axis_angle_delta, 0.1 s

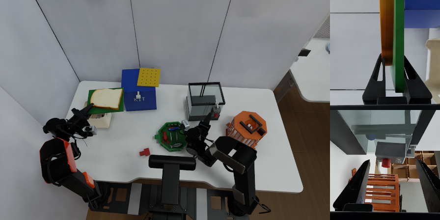R 349 -178 119, 90 -42 -6, 4 -6 100, 66. L 327 355 205, 87 -50 0, 0 -1 -100, 18. Camera -150 5 933, 55 3 -84, 6 -100 0

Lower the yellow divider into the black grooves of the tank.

right position: 0.1 3.3 2.0; rotation: 0.79 -0.20 0.58 10.5; gripper: 6.7
left position: 0.0 0.0 0.0; rotation: 0.73 0.69 0.00 0.1; gripper: 0.0
